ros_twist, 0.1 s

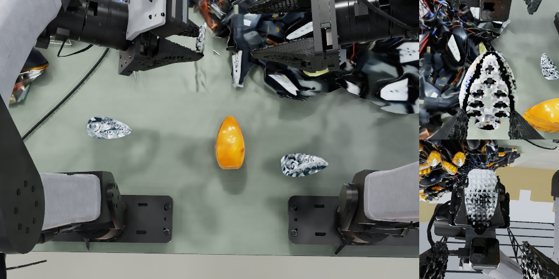R 215 -35 197, -2 97 -25, -100 -4 -6, 55. L 219 49 152, 0 -86 -50, -100 1 0, 32. Camera -36 2 704, 22 4 -97, 1 -100 -4

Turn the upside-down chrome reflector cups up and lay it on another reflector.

right_twist: {linear: {x: -0.065, y: -0.040, z: -0.079}, angular: {x: -0.48, y: -1.29, z: 1.12}}
right_gripper: {position: 0.056}
left_twist: {linear: {x: -0.073, y: 0.197, z: -0.115}, angular: {x: 1.65, y: 0.13, z: -0.19}}
left_gripper: {position: 0.030}
